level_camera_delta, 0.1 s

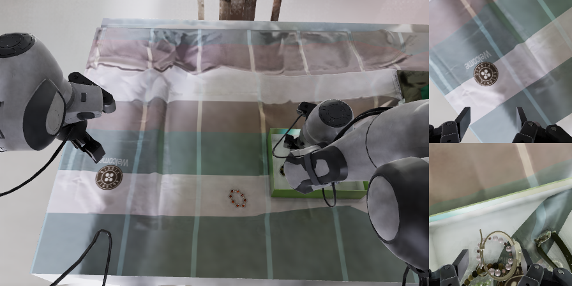R 278 919 471, 7 97 23, 96 0 -28, 70. L -305 708 365, 0 100 0, 80 0 -60, 63. Camera 964, 0 88 48, 100 0 0

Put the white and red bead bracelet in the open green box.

R497490498500500500499 L500500500500500500499
